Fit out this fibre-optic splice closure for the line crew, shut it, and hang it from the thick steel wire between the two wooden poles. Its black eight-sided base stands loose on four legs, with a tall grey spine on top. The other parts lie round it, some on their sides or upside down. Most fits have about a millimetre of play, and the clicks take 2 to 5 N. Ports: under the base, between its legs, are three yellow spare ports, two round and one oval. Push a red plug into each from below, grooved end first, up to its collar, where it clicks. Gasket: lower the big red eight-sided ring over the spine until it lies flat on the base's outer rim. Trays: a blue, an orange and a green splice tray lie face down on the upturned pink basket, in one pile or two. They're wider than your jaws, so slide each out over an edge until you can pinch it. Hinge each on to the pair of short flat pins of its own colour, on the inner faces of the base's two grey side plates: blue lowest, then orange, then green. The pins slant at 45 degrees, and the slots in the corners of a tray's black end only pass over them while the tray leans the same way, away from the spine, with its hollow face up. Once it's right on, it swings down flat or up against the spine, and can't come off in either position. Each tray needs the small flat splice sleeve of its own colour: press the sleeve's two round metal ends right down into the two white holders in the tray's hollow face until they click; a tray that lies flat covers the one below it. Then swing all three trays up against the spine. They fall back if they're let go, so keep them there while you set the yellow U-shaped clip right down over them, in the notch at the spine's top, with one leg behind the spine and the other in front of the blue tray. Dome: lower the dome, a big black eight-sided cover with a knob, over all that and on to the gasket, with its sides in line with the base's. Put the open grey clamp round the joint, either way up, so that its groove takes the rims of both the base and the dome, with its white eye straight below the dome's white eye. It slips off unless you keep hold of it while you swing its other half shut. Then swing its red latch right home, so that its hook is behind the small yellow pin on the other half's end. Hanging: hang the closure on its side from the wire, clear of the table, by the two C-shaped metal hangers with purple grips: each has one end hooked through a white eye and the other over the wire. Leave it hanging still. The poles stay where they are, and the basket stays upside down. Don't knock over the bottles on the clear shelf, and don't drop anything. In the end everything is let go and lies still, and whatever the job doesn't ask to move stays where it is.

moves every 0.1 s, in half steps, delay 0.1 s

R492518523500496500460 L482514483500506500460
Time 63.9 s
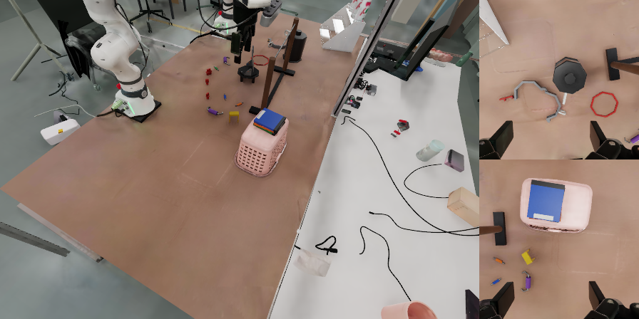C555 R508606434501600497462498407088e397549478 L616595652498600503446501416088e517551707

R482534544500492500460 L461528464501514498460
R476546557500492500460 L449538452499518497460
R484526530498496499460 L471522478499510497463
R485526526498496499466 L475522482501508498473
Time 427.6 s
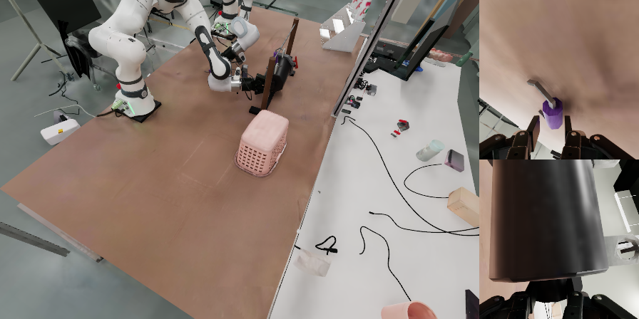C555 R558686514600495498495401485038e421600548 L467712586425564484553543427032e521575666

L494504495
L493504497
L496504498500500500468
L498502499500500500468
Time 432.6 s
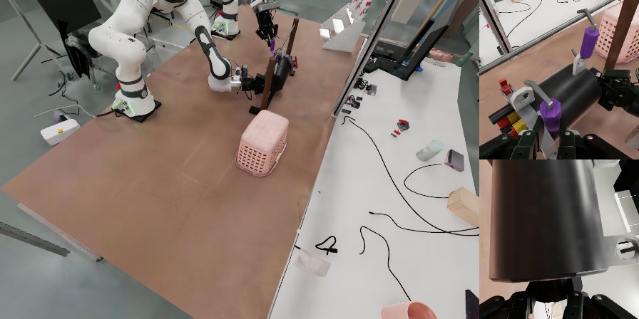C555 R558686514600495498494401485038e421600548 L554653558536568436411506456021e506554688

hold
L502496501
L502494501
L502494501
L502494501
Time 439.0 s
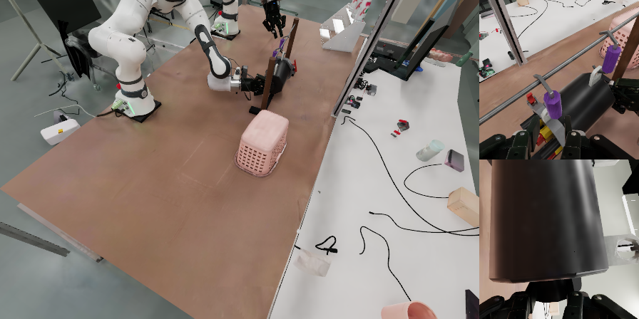C555 R557687513600498497498400493038e420599548 L562644563536569437411505455032e507551696

R497504501
R497504501
R498504499
R498504499
R498504499
R497504501
R499504502
R500504500499500502523
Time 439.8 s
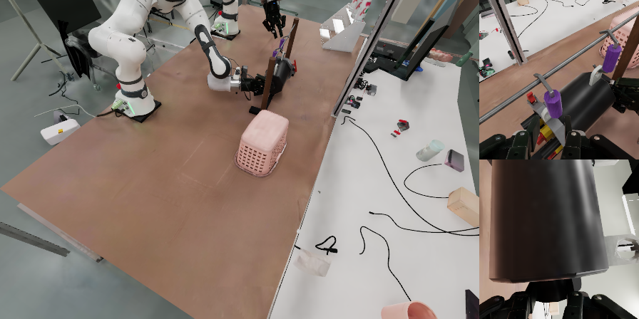C555 R557687513600498497498400493038e420599548 L562644563536569437411505455032e507551696

R500504500499500502523
R500504500499500502523
R502498501500500500516
R503494499498500499507
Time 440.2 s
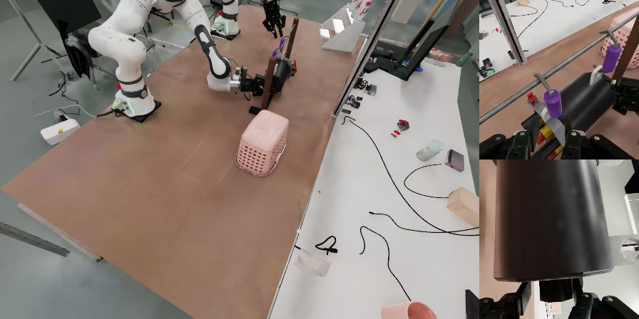C555 R557688513600500496499400493057e420599548 L562644563536569437411505455032e507551696

R503496499
hold
hold
hold
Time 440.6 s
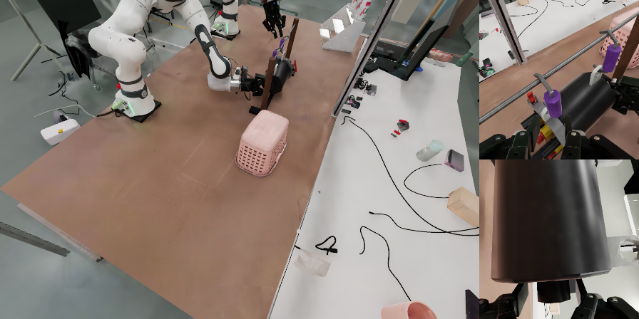C555 R557688513600499496499400494061e420599548 L562644563536569437411505455032e507551696

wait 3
R481500502
R462500502
R446498503
R449494500
R463496498
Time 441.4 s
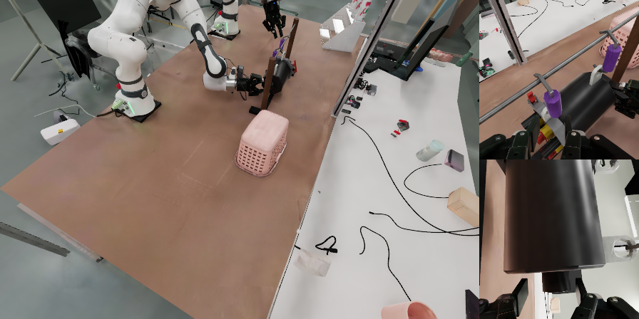C555 R550688513600500497500400494061e416597550 L562644563536569437411505455032e507551696

R470498497
R474498499
R475498502
R480498500
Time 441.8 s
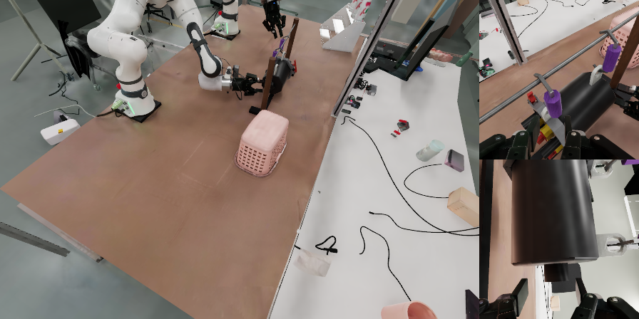C555 R545688513600500497500400494061e413595551 L562644563536569437411505455032e507551696

R483498499
R483498499
R482498500e496486494
R482498500e498486495
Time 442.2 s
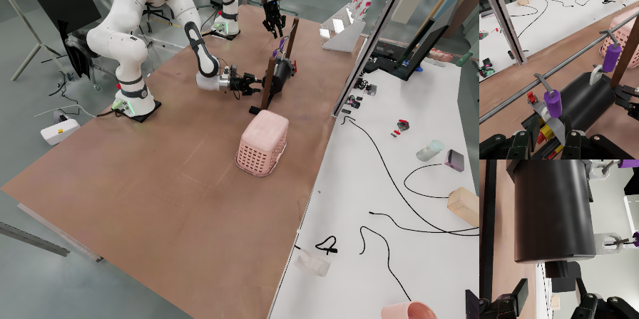C555 R542688513600500497500400494061e411595551 L562644563536569437411505455032e507551696

R490498498
R497498496
hold
hold
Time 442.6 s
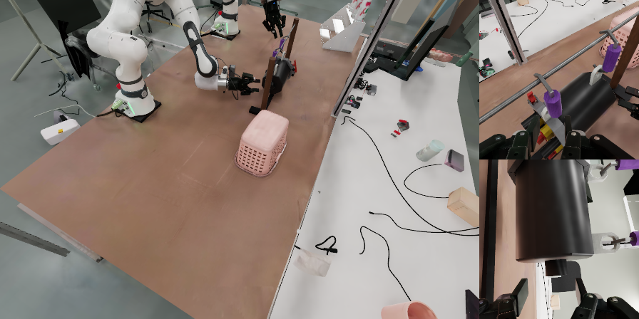C555 R540688513600500497499400494061e411593551 L562644563536569437411505455032e507551696

hold
hold
hold
hold
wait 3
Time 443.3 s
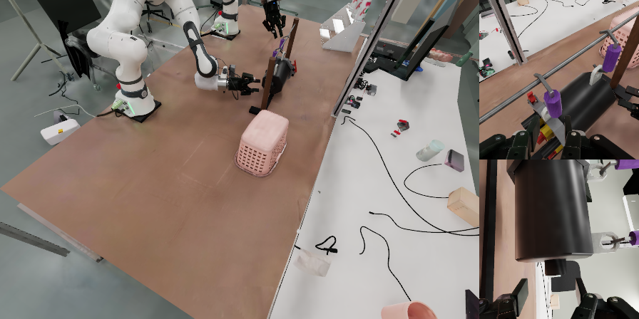C555 R540688513600499496499400494061e411593551 L562644563536569437411505455032e507551696

hold
hold
hold
hold
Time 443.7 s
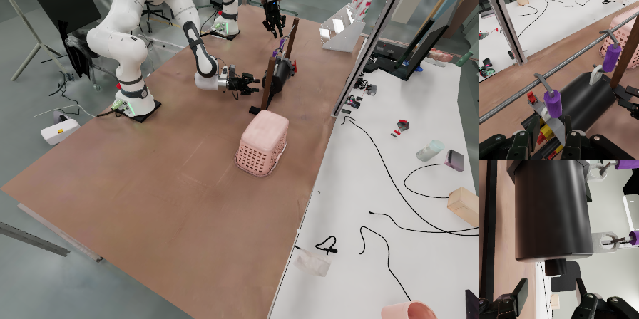C555 R540688513600499496499400494061e411593551 L562644563536569437411505455032e507551696

done
